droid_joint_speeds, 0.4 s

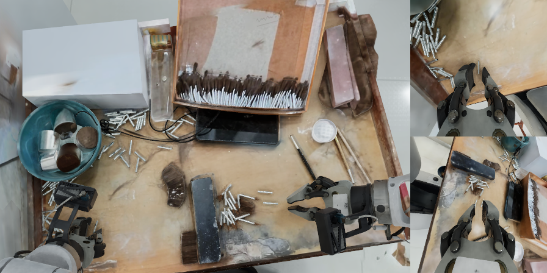R joints -43 -9 9 -117 -77 -27 -19, 264 -136 68, 10 86 -50, 94 9 34, 16. L joints 113 -41 -84 -135 53 17 -68, 249 260 12, 32 -10 -94, -31 -95 0, 14. Camera 221 35 837, 24 -2 -97, -10 -99 0

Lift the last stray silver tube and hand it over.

[0.00, 0.00, 0.00, 0.00, 0.00, 0.00, 0.00, 0.86, -0.03, 0.05, 0.06, 0.02, -0.03, 0.05, 0.06, 1.00]
